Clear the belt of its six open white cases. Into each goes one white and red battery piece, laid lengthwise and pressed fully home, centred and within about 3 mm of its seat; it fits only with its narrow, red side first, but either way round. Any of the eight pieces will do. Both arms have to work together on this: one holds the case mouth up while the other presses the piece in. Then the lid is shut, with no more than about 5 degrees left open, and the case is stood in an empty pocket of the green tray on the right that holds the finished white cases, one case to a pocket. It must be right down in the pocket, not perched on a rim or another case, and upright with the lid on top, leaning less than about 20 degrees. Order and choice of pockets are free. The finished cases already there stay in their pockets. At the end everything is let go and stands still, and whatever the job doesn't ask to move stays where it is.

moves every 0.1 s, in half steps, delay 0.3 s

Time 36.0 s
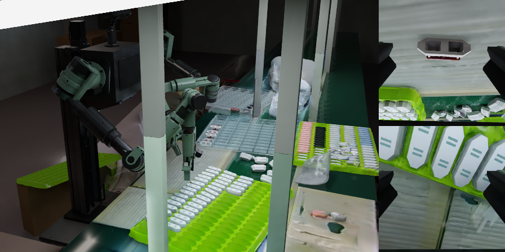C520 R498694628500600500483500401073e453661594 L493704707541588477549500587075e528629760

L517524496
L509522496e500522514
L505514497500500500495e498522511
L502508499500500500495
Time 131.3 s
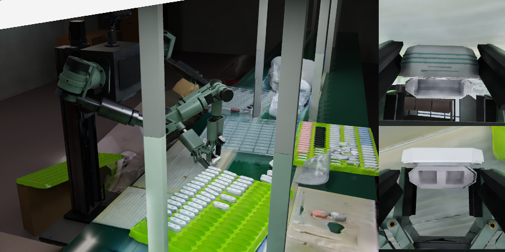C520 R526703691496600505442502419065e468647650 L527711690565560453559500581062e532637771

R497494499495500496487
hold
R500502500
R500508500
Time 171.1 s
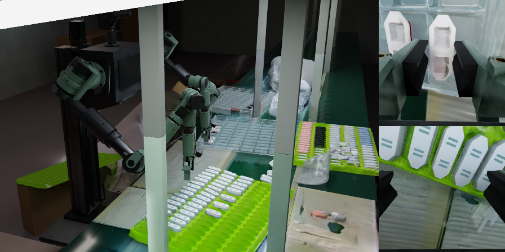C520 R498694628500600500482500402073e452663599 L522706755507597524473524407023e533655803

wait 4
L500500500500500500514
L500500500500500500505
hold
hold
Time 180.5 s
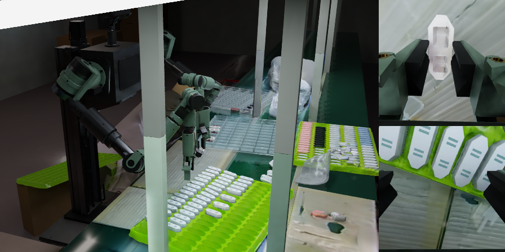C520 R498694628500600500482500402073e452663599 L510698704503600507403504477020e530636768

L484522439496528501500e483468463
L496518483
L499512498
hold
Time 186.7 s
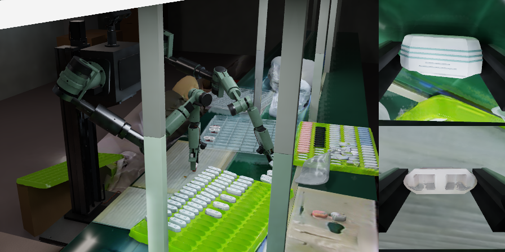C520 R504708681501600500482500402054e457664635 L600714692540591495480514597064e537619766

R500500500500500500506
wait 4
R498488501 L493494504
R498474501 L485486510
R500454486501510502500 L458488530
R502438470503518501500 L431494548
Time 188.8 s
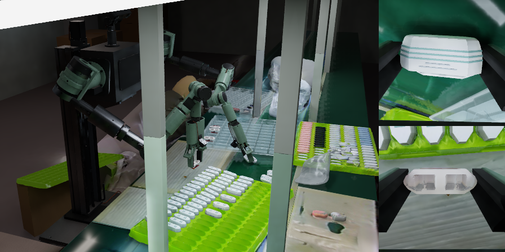C520 R505695659500600501442500418054e459662625 L572713710540591495480514597064e549620789

hold
L500500500500500500514
L501500502500500500512
L501500502500500500509
hold
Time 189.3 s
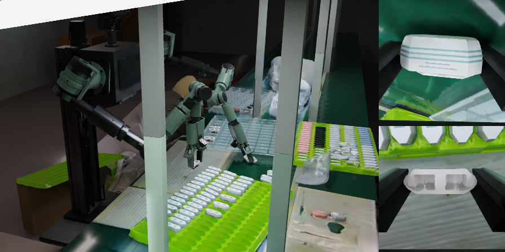C520 R505695659500600501443500418054e459662625 L572713710540591495480514597064e549620789

L496488501
L491478501
L494450502500500522500
L494424502500498543500
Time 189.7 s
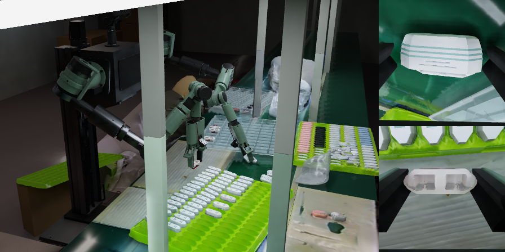C520 R505695659500600501442500418054e459662625 L571713710540591495480514597073e549618790

L503444498500494562500
L505478497502494575500
L505498497500492548500
L497512495499494520500
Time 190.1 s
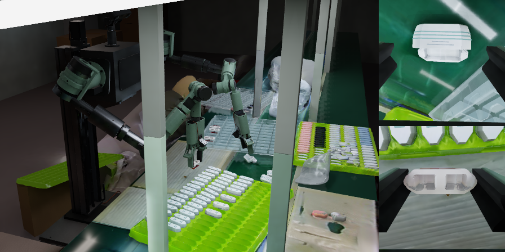C520 R505695659500600501442500418054e459662625 L570703711518598496478508597073e551612790

L496510498500500507500
hold
hold
hold
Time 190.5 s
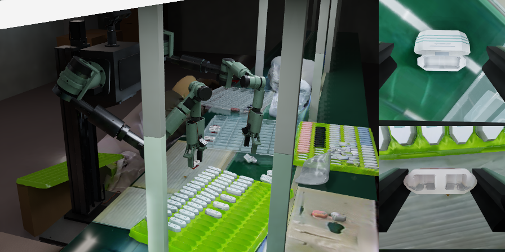C520 R505695659500600501442500418054e459662625 L571702710488599496474500597073e549611783

L496514501
L493530500
L491542501
L492546498
L494536499
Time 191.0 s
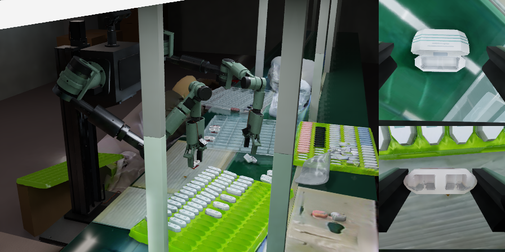C520 R505695659500600501442500418054e459662625 L570704711488599497474500596073e548612782

L496526501
L498514501500500500495
L500504500500500500495
L500500500500500500495
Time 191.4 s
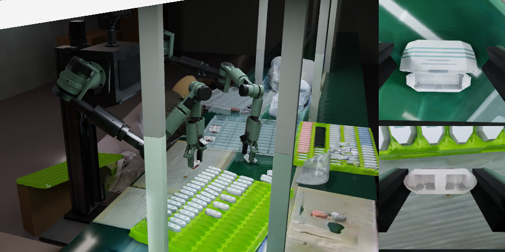C520 R505695659500600501442500418054e459662625 L568713710488599497474500597073e547617782

L500500500500500500491
L500500500500500500491
L500500500500500500491
L500500500500500500491
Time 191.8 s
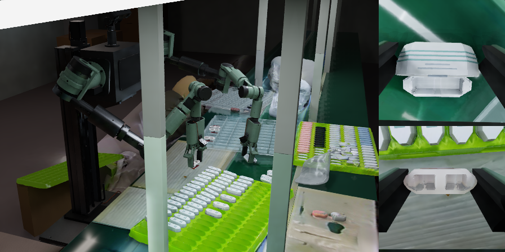C520 R505695659500600501442500418054e459662625 L568714710488599497474500596067e547617782

L500500500500500500495
L500500500500500500495
L500500500500500500495
L500500500500500500506
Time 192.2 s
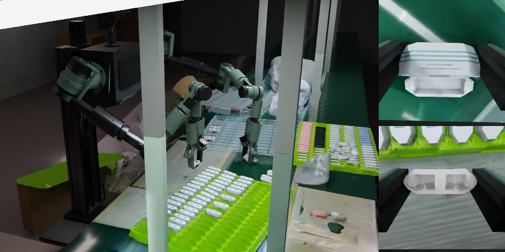C520 R505695659500600501442500418054e459662625 L568714710488599497474500596063e547617782

hold
hold
hold
hold
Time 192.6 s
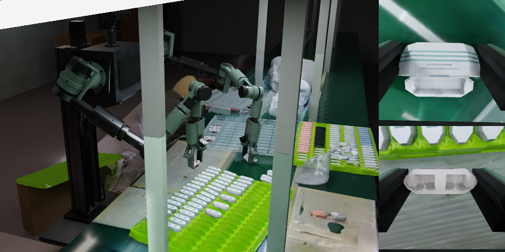C520 R505695659500600501442500418054e459662625 L568714710488599497474500596063e547617782

L500490500
L500480500
L491458494496506493500
L478440488493514486500
R499500498 L453452476483532461500
L457478478484528465500
R502500499 L440480475481538457500
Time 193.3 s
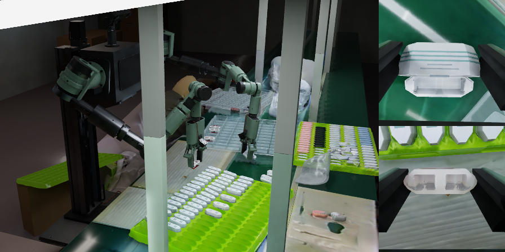C520 R505695659500600501442500418054e459662625 L566706709493600495479503598063e549614787

R500498500498498501500 L410484459480554429500
L390492450483562416500
L386508448491556415500
L387522445497550416500e408594369
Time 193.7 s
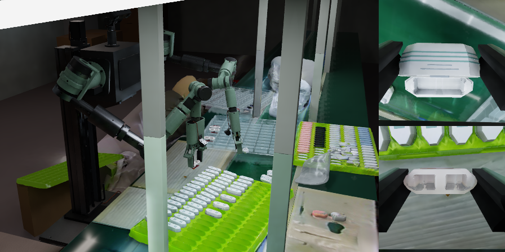C520 R505695659500600500443500418054e460662625 L551701702528593477515520597063e549616790

R511500517e510490501 L413536459499534441500e413588404
R522502533e517484515 L439548476501518468500
R552502578 L473540489500506486500
R575502621499500498500 L491532497
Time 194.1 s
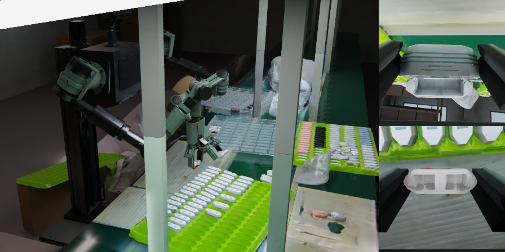C520 R506695660500600500443500418054e461660628 L529705692563565457555502583062e538628774

R577504627 L500516500
R572510616 L500506500
R545512571
R515512531
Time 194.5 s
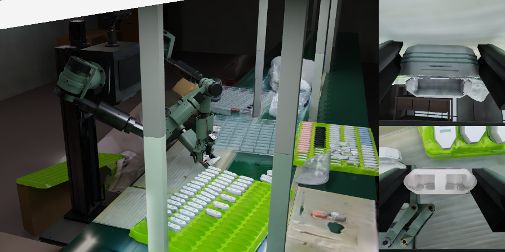C520 R519696681500600500443500418054e467652639 L527711690566560455557500582062e531635769

R506510508
hold
hold
hold
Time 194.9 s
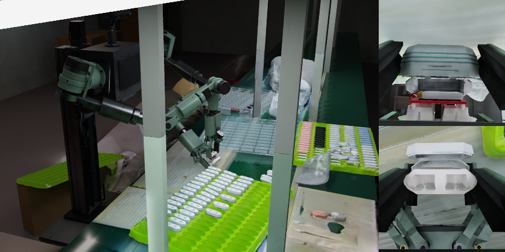C520 R525699691500600500443500418054e470646648 L527711690566559455557500582062e531635769

hold
R501508497503498505490
R502516496509498511490
R502522499507500507490
R500524500
R500514500500500500514
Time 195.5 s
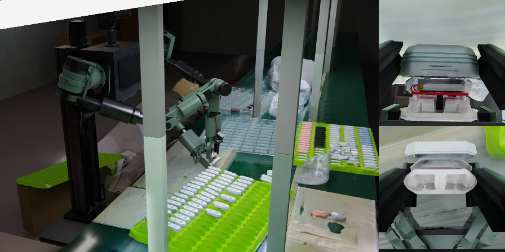C520 R525700691498600501443500417054e470645648 L527711690566559455557500582062e531635769

R500504500500500500514
R500500500500500500512
R500500500500500500505
hold
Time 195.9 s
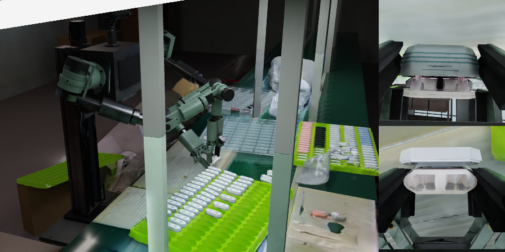C520 R526703691496600504443501418062e470646647 L527711690566559455557500582062e531635769

hold
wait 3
R500504500496498498460
R499506498494498494460
R497500499494498494467
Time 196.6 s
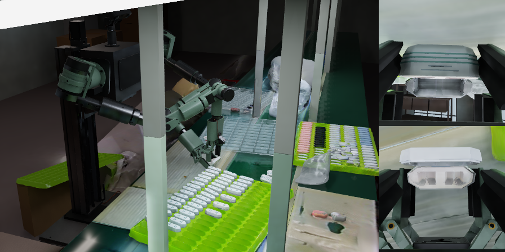C520 R526703691496600504443501418065e470646647 L527711690566559455557500582062e531635769

R498496501495500496486
hold
hold
R499506498
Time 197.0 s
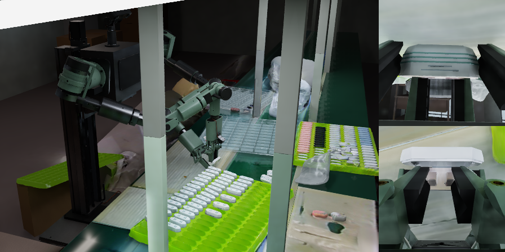C520 R526704691500600500444500417019e469647648 L527711690566559455557500582062e531635769

R499514498
R500508500
R500496500
R500480500
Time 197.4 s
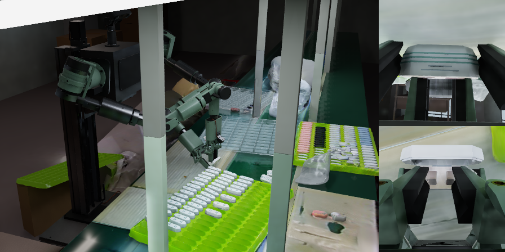C520 R526704691500600499444500417021e469647648 L527711690566559455557500582062e531635769

R500466500
R512468492
R522472486
R532486479
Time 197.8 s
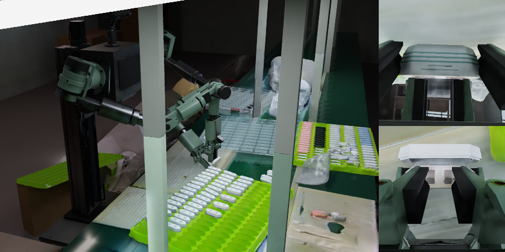C520 R526702691500600499444499417021e470646648 L527711690566559455557500582062e531635769

R540500474
R532512479
R522522486
R498514501
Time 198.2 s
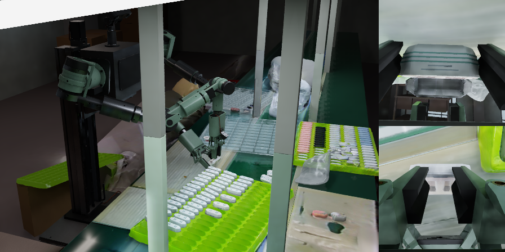C520 R531699687499600499444499417021e473642647 L527711690566559455557500582062e531635769

R478504514
R470500520
R469498523
R469504523
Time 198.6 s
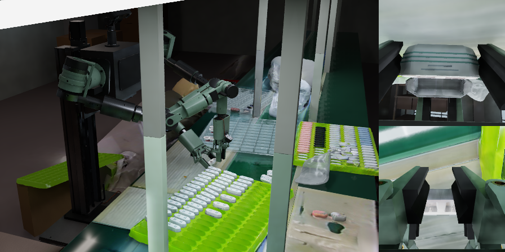C520 R534701686501600499444500417021e473642646 L527711690566559455557500582062e531635769

R472508519
R485510510
R495512503
R498502501
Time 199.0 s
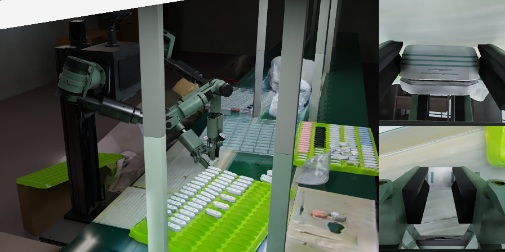C520 R527701691500600500444500417021e470645648 L527711690566559455557500582063e531635769

R500494500
R500482500
R500470500
R500482500
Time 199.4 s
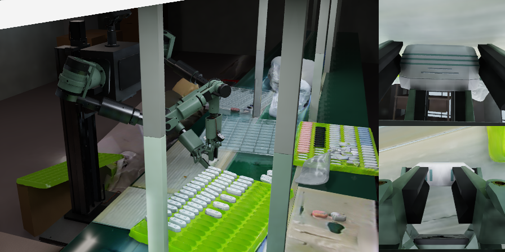C520 R526702691500600499444500417021e470646648 L527711690566559455557500582063e531635769

R501496502
hold
hold
L500502500502500499514
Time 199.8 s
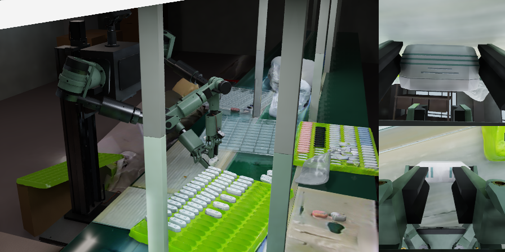C520 R526698691500600499444499417021e470645648 L527711690566559455557500582063e531635768

L498502501502500499513
L498502501500502500510
hold
hold
hold
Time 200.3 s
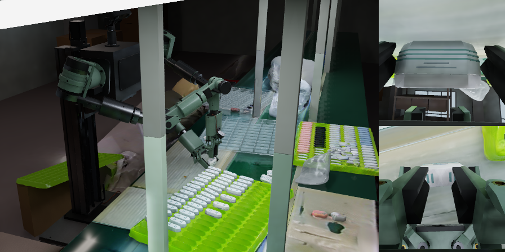C520 R526698691500600499444499417021e470645648 L527711690567559455556499583072e531636768

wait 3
L493494504
L487488509
R500496500500500500517 L473472525501498502500
R500492500500500500517 L460458538502496506500
R500486500500500500513 L479454569503480529500
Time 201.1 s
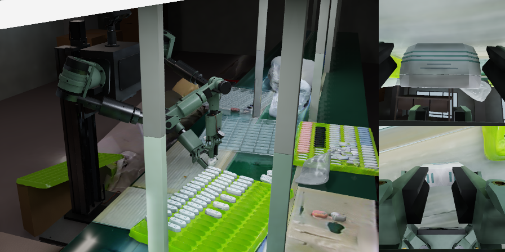C520 R526698691500600499444499417021e470645648 L525710691566560455557499582074e532635769

R500482500 L500454601504466553500
R500486500500478500500 L523466626508450567500
R500490500500458500500 L539476639515438574500e561498639
R499498498501430502500 L538478638518428567500e541502619
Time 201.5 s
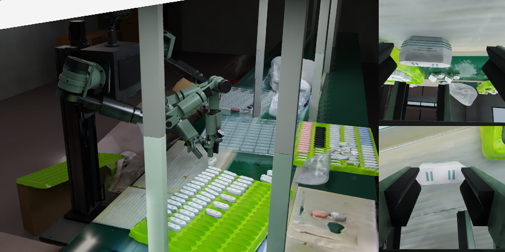C520 R526697691500600499444499417037e471644648 L520702703560571462548506587074e535635774

R502502499501404502500 L534476631520422559500
R502504499502400499500 L521484597509414539495
R500504500502400499500 L509492564500402519495
R501504497500402500500 L502498542496400505495
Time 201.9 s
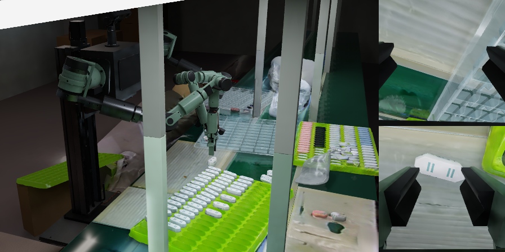C520 R525695691499600499486499401037e473642646 L527696732527596494496507600074e546633798

R500504500500402500500 L501500531496398498491
R500508500500426500500 L500500526497400495491
R500514500500452500500 L500500526497398492491e472546494
R501510497500476500500 L498500530496398491491e468550495
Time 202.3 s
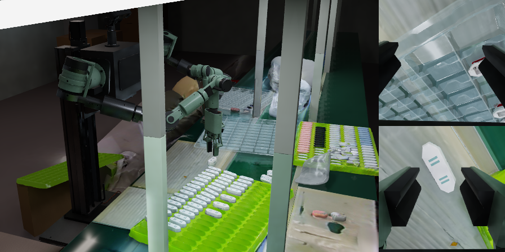C520 R525696691500600500561500421037e474642644 L529695745512599507426504568068e546637806

R501506497 L493502533498398489491
L489506538498398487491
L489506541497398485491
Re493506512 L490512540499400484491
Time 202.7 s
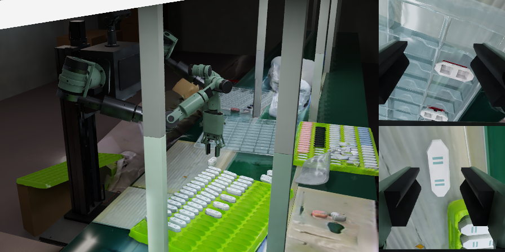C520 R525698691500600500583499444037e474642642 L529694753510598515402512482050e539647805

Re492508513 L491518537499400484491
L488524529499420488491e479526516
L488530522501442490491e490514521
L491524516501470494491
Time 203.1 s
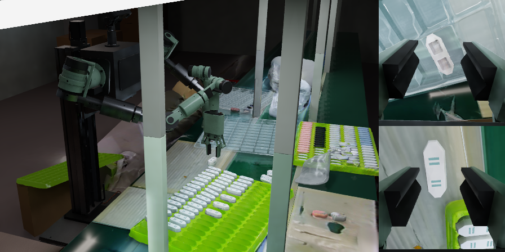C520 R526698691501600500583499444037e473643643 L528697761508597521448522417038e533656806

L490518507502494499495
L496508501
Le508494504
Le509492506
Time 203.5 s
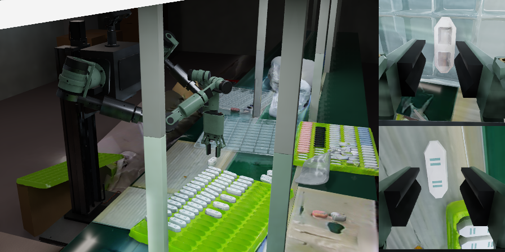C520 R526698691501600500583499444037e473643643 L525701765506597524472525407027e530660809

hold
hold
hold
R497510502500494500500 L501506502499498498500
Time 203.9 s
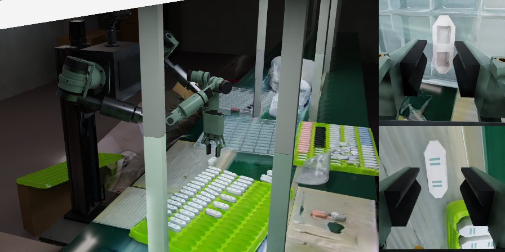C520 R526698691501600500583499444037e473644643 L525702765507597524472525407025e530659809

R492520503502488499500 L501512502
R494528502502490499500 L501514502
R497534502501494502500 L501512502
R498530501 L500506500e509492511
R498524501 Le512488507
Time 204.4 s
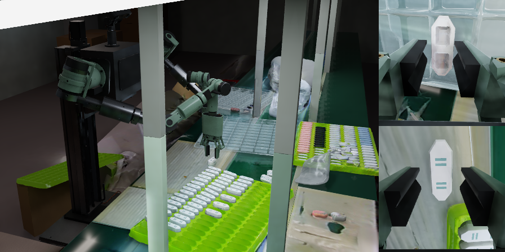C520 R525701691501600500586499449037e472645643 L525703765507597523473524407025e530660810

R500512500500500500495
R500504500500500500495
R500500500500500500495
R500500500500500500491
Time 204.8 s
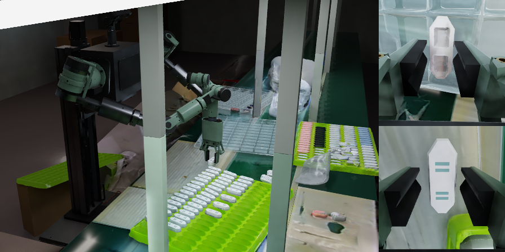C520 R524706691500600501587500450036e470647643 L525705765507597523473524407025e531659811

R500500500500500500491
R500500500500500500491
R500500500500500500491
R500500500500500500495
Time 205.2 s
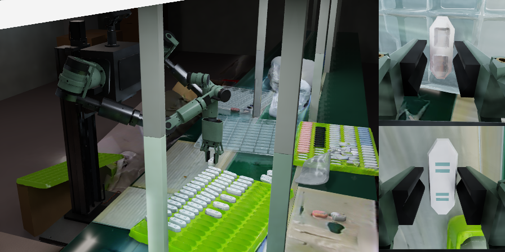C520 R524706691500600501587500450028e470648643 L525705765507597523473524407025e531659811

R500500500500500500495
R500500500500500500495
R500500500500500500506
hold
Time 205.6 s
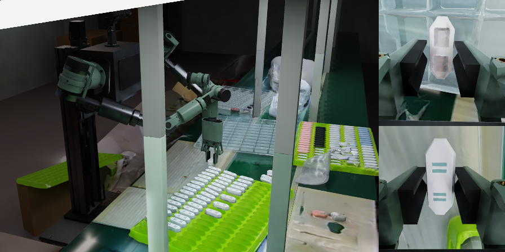C520 R524706691500600501587500450025e470647643 L525705765507597523473524407025e531659811

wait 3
R500490500 L499500498
R501478497 L499500498
R499456491497502499500
R499436484499506498500
R495444438500522500500
R491460396500538500500
R487480367500546500500e481538428
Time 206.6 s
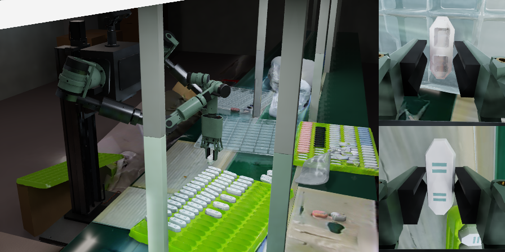C520 R524698690501600500586499449025e471646640 L525705765507597523473524407025e531659811

R484492352500552500500e471542423
R483500355500552500500 Le508492504
R485502361500548500500 Le508492504
R484502357500550500500
